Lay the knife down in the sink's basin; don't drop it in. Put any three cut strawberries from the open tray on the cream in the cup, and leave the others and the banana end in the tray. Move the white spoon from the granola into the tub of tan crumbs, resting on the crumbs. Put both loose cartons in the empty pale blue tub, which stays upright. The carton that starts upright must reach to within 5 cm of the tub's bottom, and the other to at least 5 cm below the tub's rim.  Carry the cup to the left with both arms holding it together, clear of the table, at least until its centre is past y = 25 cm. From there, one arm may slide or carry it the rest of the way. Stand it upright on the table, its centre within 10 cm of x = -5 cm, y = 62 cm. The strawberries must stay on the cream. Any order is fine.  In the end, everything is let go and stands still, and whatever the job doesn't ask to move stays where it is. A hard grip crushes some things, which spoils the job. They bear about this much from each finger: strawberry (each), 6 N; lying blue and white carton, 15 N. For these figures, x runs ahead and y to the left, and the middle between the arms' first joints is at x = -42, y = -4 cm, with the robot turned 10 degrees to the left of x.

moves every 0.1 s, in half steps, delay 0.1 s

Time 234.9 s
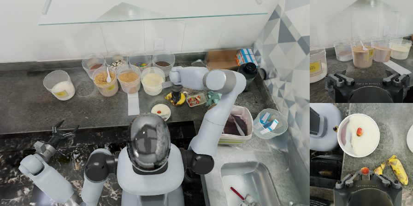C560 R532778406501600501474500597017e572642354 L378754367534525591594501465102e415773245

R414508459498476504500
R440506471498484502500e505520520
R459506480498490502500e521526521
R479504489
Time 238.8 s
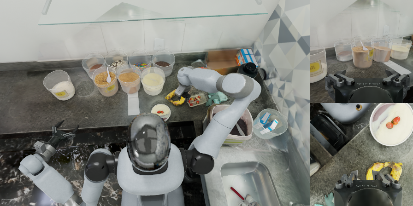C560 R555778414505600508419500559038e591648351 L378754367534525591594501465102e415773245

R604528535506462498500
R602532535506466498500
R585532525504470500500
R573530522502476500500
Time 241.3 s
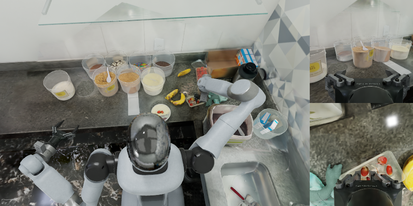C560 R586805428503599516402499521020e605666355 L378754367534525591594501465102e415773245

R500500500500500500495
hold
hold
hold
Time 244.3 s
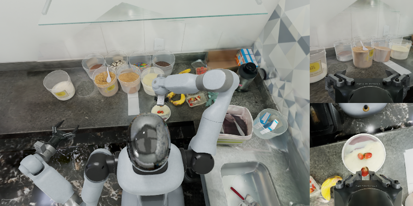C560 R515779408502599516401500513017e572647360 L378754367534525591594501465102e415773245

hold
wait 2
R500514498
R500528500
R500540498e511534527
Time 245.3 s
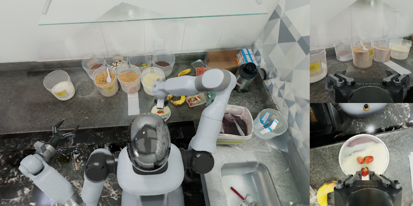C560 R515789408502599516401500513017e573655366 L378754367534525591594501465102e415773245

R500524502e515530517
R502514502500500500514e517524511
R498504498498500502514
R498498500500500500510
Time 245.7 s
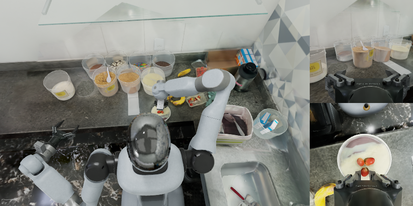C560 R515792408502599516401500513028e574658368 L378754367534525591594501465102e415773245

hold
hold
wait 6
R500482500
R500462500
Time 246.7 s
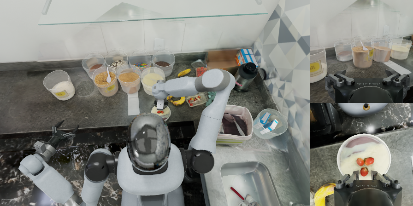C560 R515792408503599516401500513030e575657368 L378754367534525591594501465102e415773245

R504442494496506508500
R511434485493514516500e570486460
R523452477486530529500e604508456
R526478463478540537500
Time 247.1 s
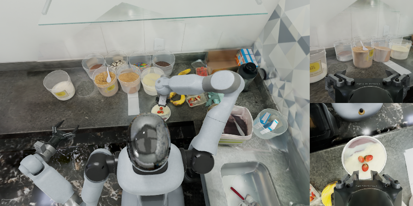C560 R516780405492599510404490525030e588656360 L378754367534525591594501465102e415773245

R534494458476546541500
R536498458476546541500
R536504458478546541500
R532506458480546543500
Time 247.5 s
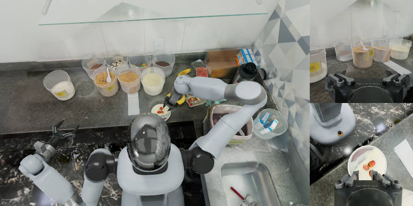C560 R523779396465594501424471558030e612666347 L378754367534525591594501465102e415773245

R530510458480548543500
R528514460482548543500
R524520465488546541500
R520522467490544539500
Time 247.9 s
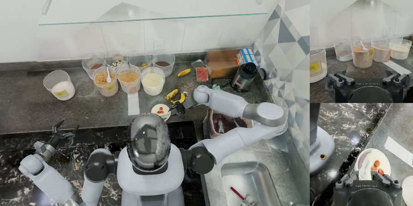C560 R528782389439579508460460582030e631683327 L378754367534525591594501465102e415773245

R513516473493532528500
R507510484497522518500
R502502492498510508500
R500502496
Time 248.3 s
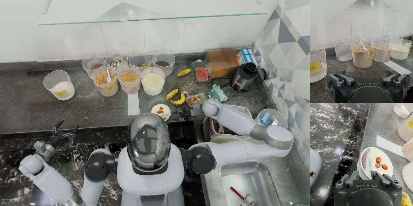C560 R530784385431570517480459589030e638696312 L378754367534525591594501465102e414773245

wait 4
L498496502e496498500
L495486512502500502500e486494501
L491470524506500502500e470488502
L490456535508502502500e458482504
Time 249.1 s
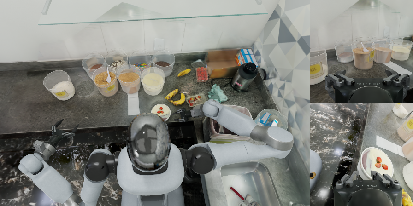C560 R530784385431570517480459589030e638697311 L377751370534523591594503465102e411772246

L486446545510502503500e442474507
L485434557512502501500e432466510
L488424567512504499500e423458514
L490416575512504499500e415450521
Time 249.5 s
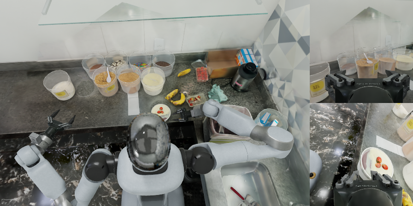C560 R530784385431570517480459589030e638697311 L375736381535514592593507464102e398765248

L496412582510502497500e411442525
L503412590508502496500e410432533
L509414596506502494500e410424541
L516422603503502490500e412416549
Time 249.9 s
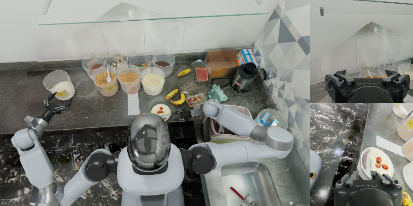C560 R530784385431570517480459589030e638697311 L375716400537506593593506463102e379751255

L522430611499500488500e417408558
L528444615493498486500e424402568
L536458618489496487500e432396576
L542478620483494487500e442392583
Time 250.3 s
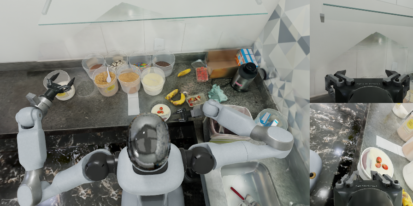C560 R530784385431570517480459589030e638697311 L381701424536504593593495464102e363731269

L548500618477492489500e455390593
L552520613474490491500e467392598
L556538607470490492500e481394603
L557556597468488496500e494396604
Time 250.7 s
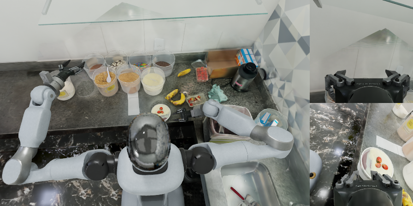C560 R530784385431570517480459589030e638697311 L391703445531516594594482472102e356711286

L557570585466484500500e508404606
L556582569462484504500e520406603
L553588553462484506500e529414603
L546594538462482510500e537424596
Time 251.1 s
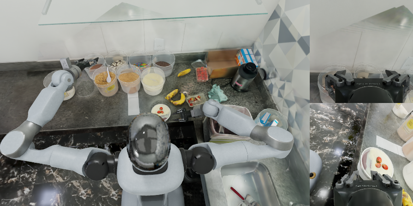C560 R530784385431570517480459589030e638697311 L405720463519543588597476491102e359690310

L541596522465484512500e543434590
L539588510467486514500e548442582
L530584498469484516500e550450575
L528574491473486515500e550458567
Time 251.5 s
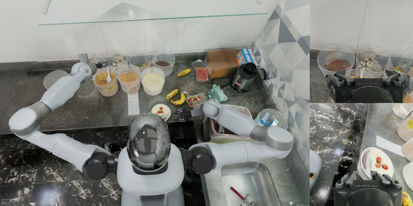C560 R530784385431570517480459589030e638697311 L413739465504565575599485508102e368677327

L521564487475490515500e547466556
L513552485479490513500e540472546
L509538487485492511500e534480536
L505528490488494509500e525486525
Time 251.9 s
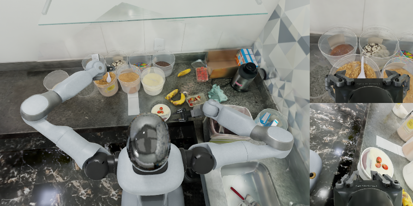C560 R530784385431570517480459589030e638697311 L417750462493576564599496516102e376671337

L502516494494496506500e515492515
L500506498e504498506
L498504498
hold
